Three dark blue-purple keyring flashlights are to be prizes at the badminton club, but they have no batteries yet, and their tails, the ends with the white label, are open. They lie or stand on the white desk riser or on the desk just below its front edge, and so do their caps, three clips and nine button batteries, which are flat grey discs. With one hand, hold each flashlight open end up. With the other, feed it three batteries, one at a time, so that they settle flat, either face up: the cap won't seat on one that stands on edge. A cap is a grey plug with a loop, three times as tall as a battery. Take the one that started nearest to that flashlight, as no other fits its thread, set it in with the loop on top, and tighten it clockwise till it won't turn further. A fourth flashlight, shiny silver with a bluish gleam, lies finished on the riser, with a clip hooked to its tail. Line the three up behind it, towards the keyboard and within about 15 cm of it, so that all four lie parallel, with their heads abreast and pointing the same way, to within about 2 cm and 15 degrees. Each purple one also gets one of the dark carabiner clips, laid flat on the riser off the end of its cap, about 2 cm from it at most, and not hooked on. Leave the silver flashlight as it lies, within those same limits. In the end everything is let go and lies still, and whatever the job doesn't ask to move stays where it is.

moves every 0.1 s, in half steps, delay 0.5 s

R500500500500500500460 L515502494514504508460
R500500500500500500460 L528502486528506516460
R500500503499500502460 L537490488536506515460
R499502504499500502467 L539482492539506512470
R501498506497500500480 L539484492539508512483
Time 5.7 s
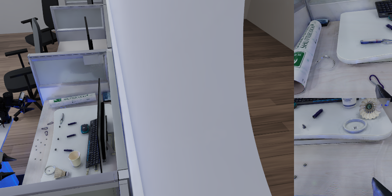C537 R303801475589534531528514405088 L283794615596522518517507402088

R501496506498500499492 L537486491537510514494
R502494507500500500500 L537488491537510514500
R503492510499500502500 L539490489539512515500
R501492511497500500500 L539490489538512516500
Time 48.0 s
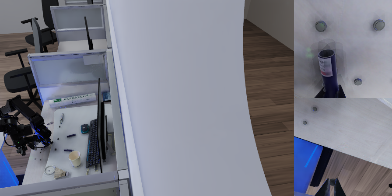C537 R313792489498600501552502414007 L324823537501600508416497554012

L501488496
L501490496
L500492497
L500496497
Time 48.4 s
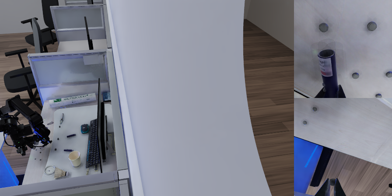C537 R313792489498600501552502414007 L323822536501600509416496554012

hold
hold
hold
L501498498492488491490
L502494497485476481490
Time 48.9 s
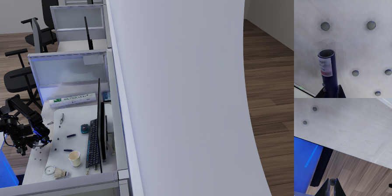C537 R313792489498600501552502414007 L324821536502600508416497554012

L510486493476470472490
L513484490475468471490
R499500502 L513486490472468474490
R500500503 L513488490472470474490
R500500503 L514486491471470475490
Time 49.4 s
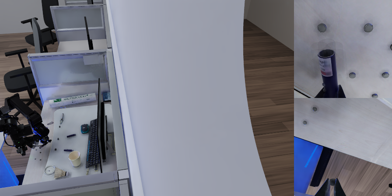C537 R313792489498600501552502414007 L322821537505600505412502548011

R502500504 L514484491468470476490
R501500506 L512484491467470477490
R501500508 L513484493467470477490
R503498510 L515484494466470479490
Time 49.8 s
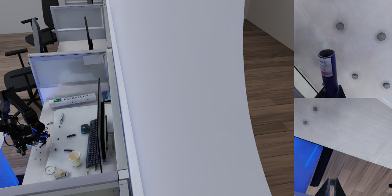C537 R313792490498600501552502415007 L322819537521597493407523529012

R504498511 L512482494464470478490
R503498512 L512482494463472479490
R502498514 L513480493462472481490
R502498514 L513480493461474482490
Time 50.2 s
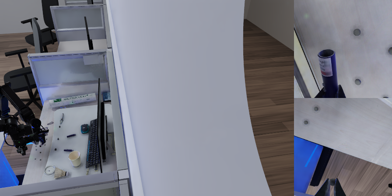C537 R313793490497600501552502415007 L322817536536591481408538506012

R502498517 L512480494459476481490
R503498520 L509480494458476483490
R504498521 L509478494458478483490
R504498528 L509476494457480484490
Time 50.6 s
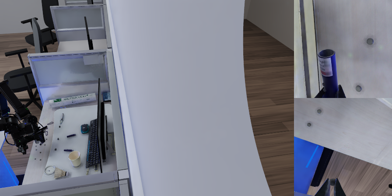C537 R313793493497600501552502415007 L322815537550581470413546482012

R504498534 L508476496455480483490
R504498541 L508476496454480485490
R506498542 L508476496454482485490
R506498548 L507476498453484486490
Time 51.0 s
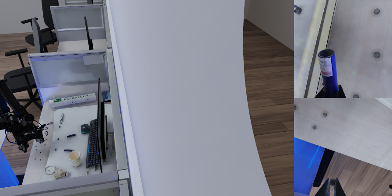C537 R313793496497600501552502415007 L321813537561569461422546459012

R507498550 L504478498453486486490
R506498555 L503484500451488488490
R506498558 L502482501451490488490
R505498562 L500482500451490488490
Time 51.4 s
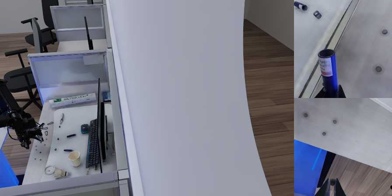C537 R314793504497600501553503415007 L320811537571552452431538439012

R504498564 L500480500451492488490
R505498559 L499482502453494489490
R505498549 L499482502459496488490
R505498536 L499484504467496490490
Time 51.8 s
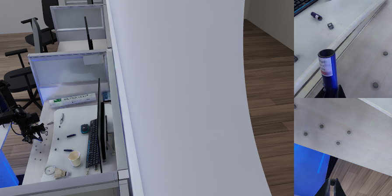C537 R315793515497600501553503415007 L319810537577534446437522425012

R504500528 L500484503480498493490
R505500524 L503488502491498496490
R503500520 L503494502
R503498515 L502496504
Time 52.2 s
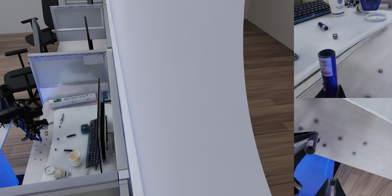C537 R315793528497600501553503415007 L318810537580516442441504419012

R503498510 L502498504
R503502510 L503496502
R504504511 L503498502
R503504512 L502500504
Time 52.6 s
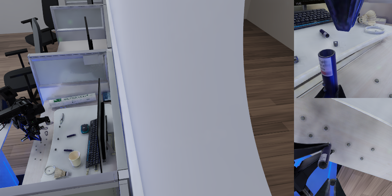C537 R316793533497600501552503415007 L318808537581510442441498419012

R503502510
R504500505
hold
R504498498
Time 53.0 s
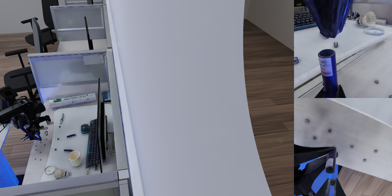C537 R316793536497600501552502415007 L318808537581509442441498419012

R504498498
hold
hold
hold
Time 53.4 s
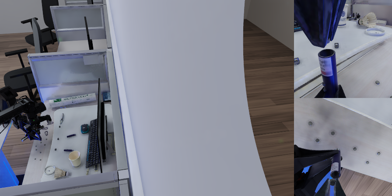C537 R316794537497600501552502415007 L318808537581508442442498419012

hold
hold
R500506500
R501512498
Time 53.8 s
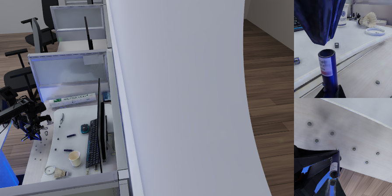C537 R316794537497600500552502415007 L318808537581508442442498419012

R501512498
R503504500
R503496502
R503494502
R503494500
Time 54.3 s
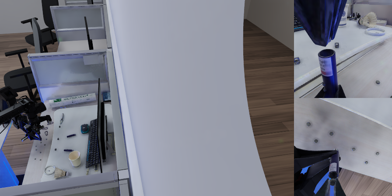C537 R316795537497600499552501414007 L318808537581508442442498419012

R503494500
R502496501
R502496501
hold
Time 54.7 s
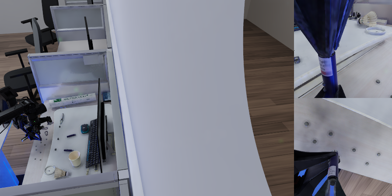C537 R316796537497600499552501414007 L318808537581509442442498419012

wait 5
R500500500500500500515
R500500500500500500515
R500500500500500500510
hold
hold
hold
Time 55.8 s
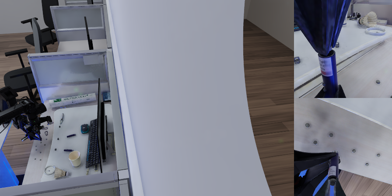C537 R316796537498600500552501414010 L318808537581509442442498419012

R500488500
R500476500
R503482470
R505500441496498502500
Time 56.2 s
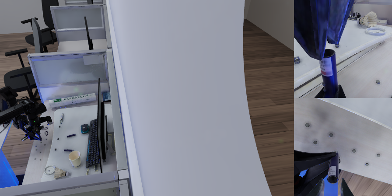C537 R316796537498600500552501414020 L318808537581509442442498419012

R513524434
R516538447501494498500
R512546461501492498500
R511552466501494498500
R511556466501494498500
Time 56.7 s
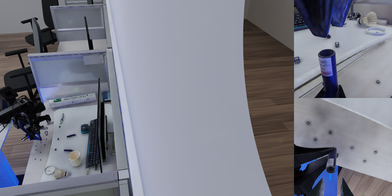C537 R316793532497600499552501414020 L318808537581509442442498419012

R512556469501494498500
R512554471501494498500
R511550473
R510544477
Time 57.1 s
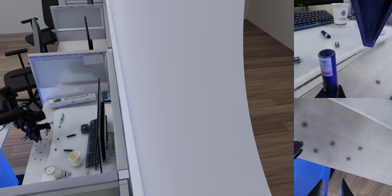C537 R318801521497600499553500415020 L318808537581509442442498419012

R508528486
R506522489501496498500
R504522488
R503522490
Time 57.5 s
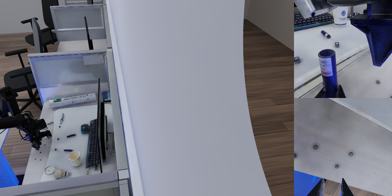C537 R319812514497600498555500417020 L318808537581509442442498419012

R504518491
R503512492
R502512494
R502512494502496501500
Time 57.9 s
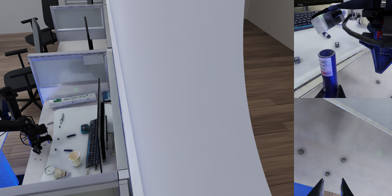C537 R320817511497600499556500417020 L318808537581509442442498419012

R500514493
R499514494
R498508499
R500504503
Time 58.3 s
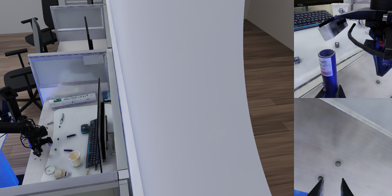C537 R321820509498600499556500417020 L318808537581509442442498419012

hold
hold
hold
hold
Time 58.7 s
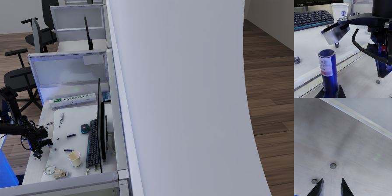C537 R321822508498600499557500418020 L318808537581509442442498419012

hold
hold
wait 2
R500512500
R500520500
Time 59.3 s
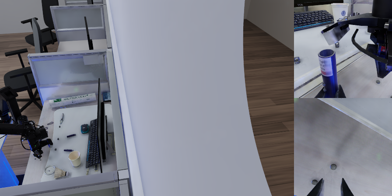C537 R321822508498600500558501418020 L318808537581509442442498419012

R500524500
R498522499
R500512500
R498512499
R498514499
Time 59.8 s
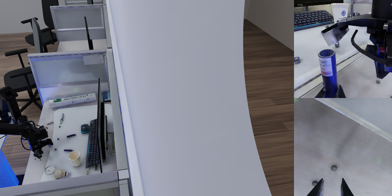C537 R321823508498600500558501418020 L318808537581509442442498419012

R498516499
R498514499
R498512499
R498508499
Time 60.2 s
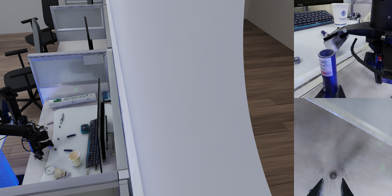C537 R321826508498600500558501418020 L318808537581509442442498419012

R498504499
R498504499
R498504499
R498504499
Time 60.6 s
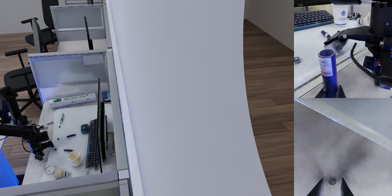C537 R321828508498600500558501418020 L318808537581509442442498419012

R498504499
R497504500
R497504500
R498504499500500500480
R498504499500500500480
R497504498499500502492
R497504498497500500494
R497504498497500500494
R497504498497500500494
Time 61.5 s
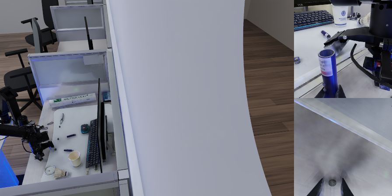C537 R322828508498600500558501418008 L318808537581509442442498419012

R497492498
R497480498
R495450506
R496422515
R492400537
R485394552
R482394559
R480398555
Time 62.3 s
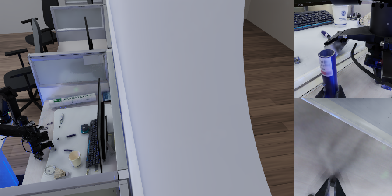C537 R321826509497600499558501419007 L318808537581509442442498419012

R477418560495504504494
R476432567495504504494
R480464553495504504494
R482488529495504504494
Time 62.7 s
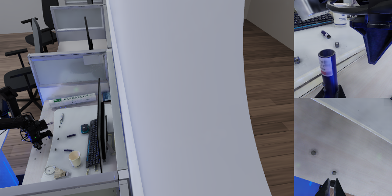C537 R321806520499600501559502419007 L318808537581509442442498419012

R489496517
R495496514
R493494512
R495494506
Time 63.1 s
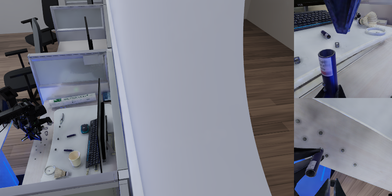C537 R318793534498600501559502419007 L318808537581509442442498419012

R496500499
R497506498
R498506499
R500498500
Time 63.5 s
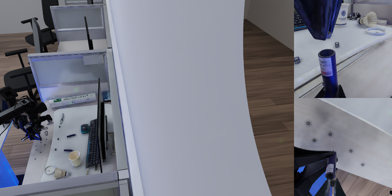C537 R317794538497600500558501419007 L318808537581509442442498419012

R500494500
R500492500
R500492500
R500490500 L501496498
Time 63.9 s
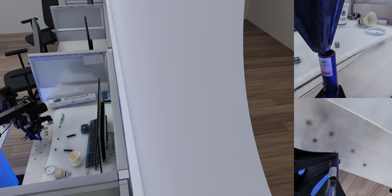C537 R317797538496600498558501418007 L318808537581509442442498419012

R500490500 L501496498
R500490500 L500496500
R500492500
R498494499
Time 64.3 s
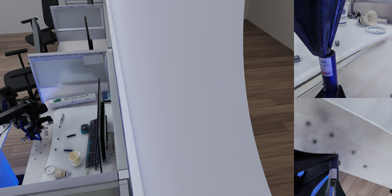C537 R317797538496600498558501418007 L318809537581509442442498419012

hold
hold
hold
hold
hold
